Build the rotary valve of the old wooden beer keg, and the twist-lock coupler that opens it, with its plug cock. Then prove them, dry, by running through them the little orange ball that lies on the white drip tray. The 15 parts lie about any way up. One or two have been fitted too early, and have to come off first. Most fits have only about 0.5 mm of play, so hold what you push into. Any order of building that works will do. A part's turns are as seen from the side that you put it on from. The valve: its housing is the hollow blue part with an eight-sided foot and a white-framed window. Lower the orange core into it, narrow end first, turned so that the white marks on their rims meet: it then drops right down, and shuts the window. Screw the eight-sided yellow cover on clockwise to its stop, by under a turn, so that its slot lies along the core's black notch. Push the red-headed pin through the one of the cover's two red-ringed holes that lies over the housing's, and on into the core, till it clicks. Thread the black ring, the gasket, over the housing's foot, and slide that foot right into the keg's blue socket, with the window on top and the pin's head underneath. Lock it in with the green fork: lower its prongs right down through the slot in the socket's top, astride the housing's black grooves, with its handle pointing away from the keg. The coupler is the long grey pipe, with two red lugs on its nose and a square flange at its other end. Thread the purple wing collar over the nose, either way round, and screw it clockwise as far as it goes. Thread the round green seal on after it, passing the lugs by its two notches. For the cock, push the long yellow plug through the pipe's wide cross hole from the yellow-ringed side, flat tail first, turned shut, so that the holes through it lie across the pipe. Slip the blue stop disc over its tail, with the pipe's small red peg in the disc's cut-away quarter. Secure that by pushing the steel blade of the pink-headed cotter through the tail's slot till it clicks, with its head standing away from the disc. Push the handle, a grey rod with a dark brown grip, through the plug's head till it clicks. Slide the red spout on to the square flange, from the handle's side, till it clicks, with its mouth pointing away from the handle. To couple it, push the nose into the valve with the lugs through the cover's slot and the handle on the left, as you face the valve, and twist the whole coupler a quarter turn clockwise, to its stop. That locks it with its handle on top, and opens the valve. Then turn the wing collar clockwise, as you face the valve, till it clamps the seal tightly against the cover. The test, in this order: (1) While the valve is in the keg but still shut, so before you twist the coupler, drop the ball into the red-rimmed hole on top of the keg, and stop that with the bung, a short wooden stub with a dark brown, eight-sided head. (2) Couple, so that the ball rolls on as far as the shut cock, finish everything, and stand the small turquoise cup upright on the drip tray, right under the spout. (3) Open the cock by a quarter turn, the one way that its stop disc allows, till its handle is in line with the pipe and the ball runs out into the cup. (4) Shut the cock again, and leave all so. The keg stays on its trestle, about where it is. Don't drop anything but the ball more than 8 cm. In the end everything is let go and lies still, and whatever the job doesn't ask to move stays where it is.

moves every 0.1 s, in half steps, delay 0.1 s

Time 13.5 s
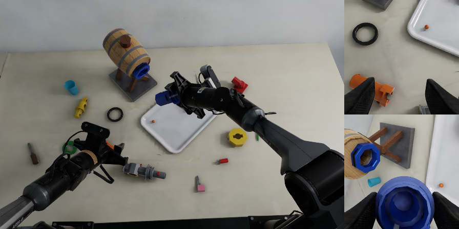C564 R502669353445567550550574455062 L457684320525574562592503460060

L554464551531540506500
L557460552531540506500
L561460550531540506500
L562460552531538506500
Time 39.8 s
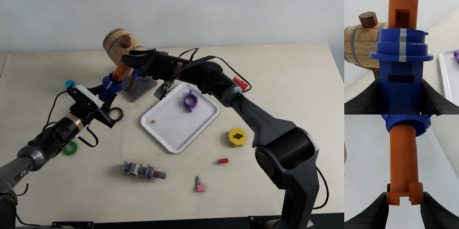C564 R472635362406509534467444424038 L456660352547528584576535445041

R502496499
hold
hold
hold
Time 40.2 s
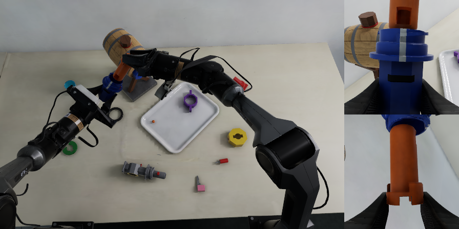C564 R472634362406509533468444423038 L456660352547528584576535445041

R498496496502498499490
R496496495
R496496495
R497496497
R491502495502498499490
R488508492
R484512489
R484512487
R484516487
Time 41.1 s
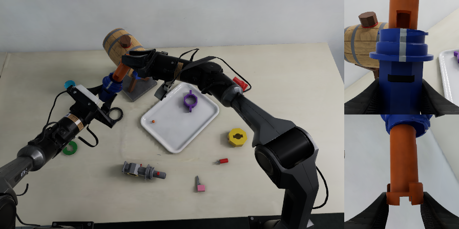C564 R471635362406508532469445423038 L456660352547528584576535445041

R483518490
R485516491
R489510494
R494506496
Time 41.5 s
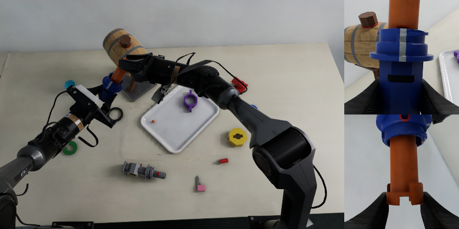C564 R469637360405508531469445422038 L456660352547528584576535445041

R495504498
R495504498
R497504497
R497504499
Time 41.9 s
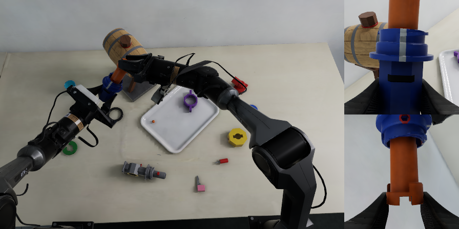C564 R469637360405508531470445422038 L456660352547528584576535445041

hold
hold
hold
hold
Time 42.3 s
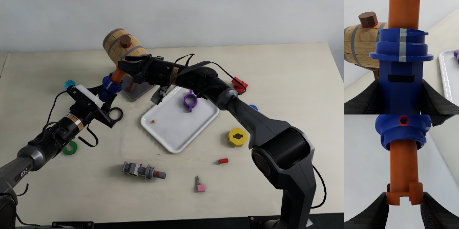C564 R469638360405509531469445422038 L456660352547528584576535445041

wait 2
R500494500
R498490501502500499490
R498490501
R498490501
R499492498
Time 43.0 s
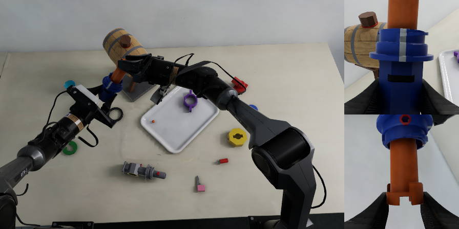C564 R469638360406509532469445423038 L456660352547528584576535445041

R499492498
R499492498
R499492498
R499494498
R499494498
R500496500
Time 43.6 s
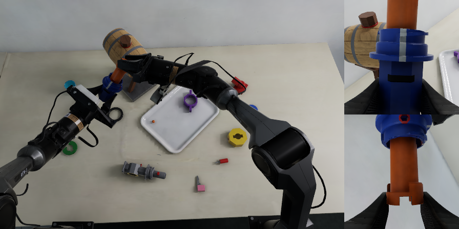C564 R469637360406509532469445422038 L456660352547528584576535445041

R500496500
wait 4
R500502500501502502490
R497504499
R495508498
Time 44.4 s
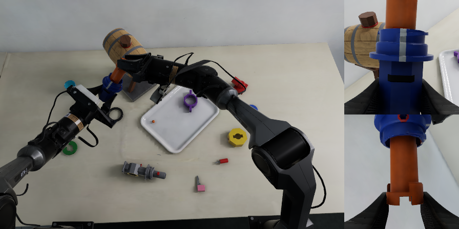C564 R468637360406508532469446422038 L456660352547528584576535445041

R495512498
R494516496
R497514497
R500514500
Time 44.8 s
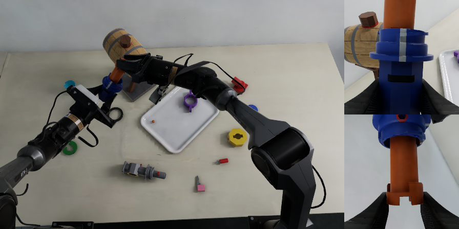C564 R468637360406507532469446422038 L456660352547528584576535445041

R498512501
R498512501
R500512500
R500512500
R498512501
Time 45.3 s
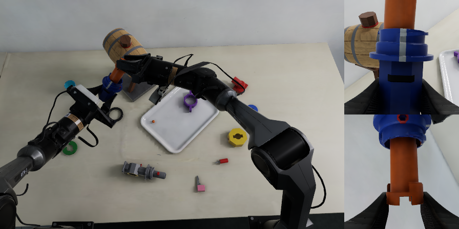C564 R468637360406507533469446422038 L456660352547528584576535445041

R498508501
R500504500
R500504500
R500504500
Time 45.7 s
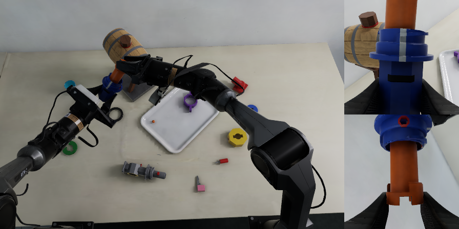C564 R468638360406508533468446422038 L456660352547528584576535445041

R500504500
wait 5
R502500504
R502496506
R499498503
R493502499
R495502498
R496500500
hold
hold
R502496504503502501490
R505492507
R505494507
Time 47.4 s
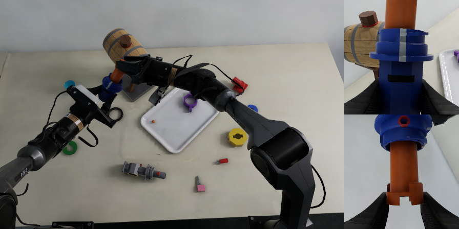C564 R468638360406508533468445422038 L455661352547528584576535445041

R502494506
R502494504
R502494504
R503496503
R503496501
R502494499
R500494496
R498494496
R499494498
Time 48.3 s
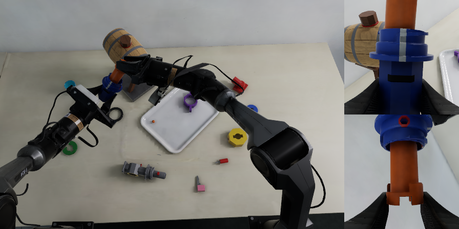C564 R468638360406507533468446422038 L455661352547528584576535445041

R500492500
R499492503
R498496501
R497500499
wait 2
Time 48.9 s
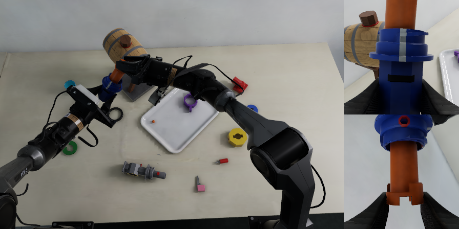C564 R468638360406507533468446422038 L455661352547528584576535445041

hold
hold
R505494502
R509486505
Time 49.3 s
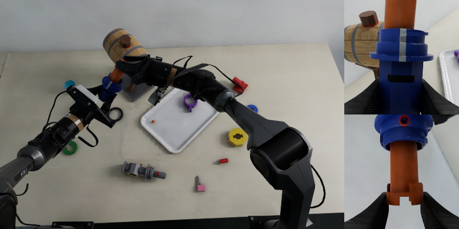C564 R468638360406507534468446422038 L455661352547528584576535445041

R509486505
R507488501
R505488502
R505488502
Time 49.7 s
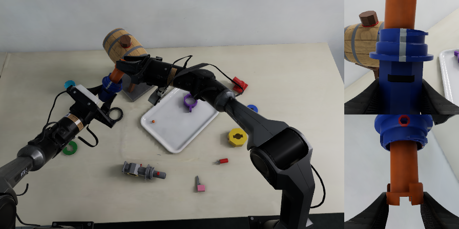C564 R468638360406507534468445422038 L455661352547528584576535445041

R505488502
R504488500
R504488500
R504490500
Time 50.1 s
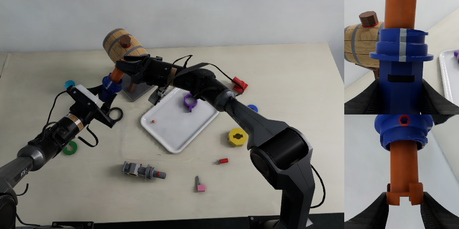C564 R468638360406508533468446422038 L455660352547528584576535445041

R504490500
R503492501
R503492501
R503492501
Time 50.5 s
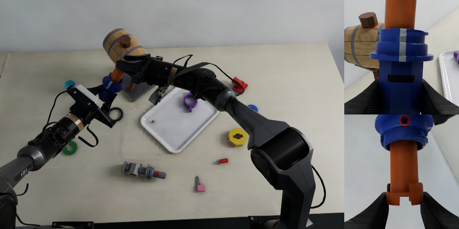C564 R468637360406508533468446422038 L456660352548527584576535445041

R503494501
R502494499 L497504499
R500494500 L497504499
R500494500 L497504499
R500496500 L497504499
R499496498 L497504499
R499496498 L497504499
L497504499
L497504499
hold
L497504499
R501496497
R504494498499498498490
R504496498
hold
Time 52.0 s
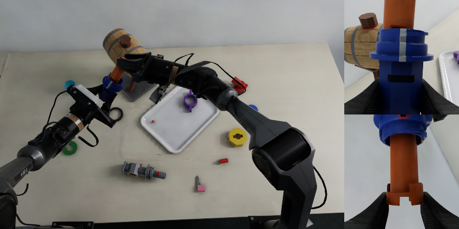C564 R469636360406507533468446422038 L456660352548527584576535445041

R499504498
R499506498
R499506498
R499506498
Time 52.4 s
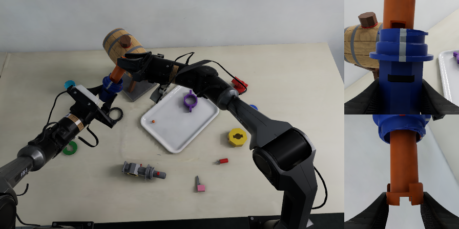C564 R469635360406508533468446422038 L456660351548528583576535445041

R499504498
R500504500
R500504500
hold
R499504498
